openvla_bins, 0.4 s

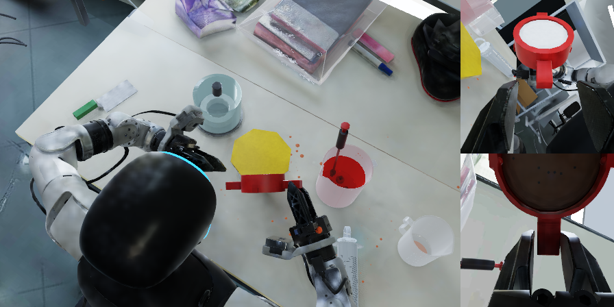R 111 58 821, -35 -92 17, -40 -2 -92, 18. L -29 27 884, 84 38 -38, -40 -3 -92, 45. Camera 927, 0 -45 -89

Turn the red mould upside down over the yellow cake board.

128 128 128 128 128 128 0 149 145 119 127 128 128 129
